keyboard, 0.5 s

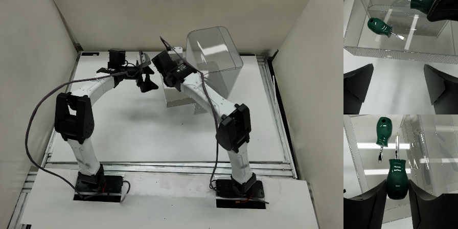R 21 707 558, 13 66 74, 99 -15 -5, 34. L -91 736 590, 91 34 25, 27 -1 -96, 86. Camera 913, -1 88 47, 100 1 0

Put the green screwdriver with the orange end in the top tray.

R> d4 f2 w7 e1 x18 L> f4 w1 q1
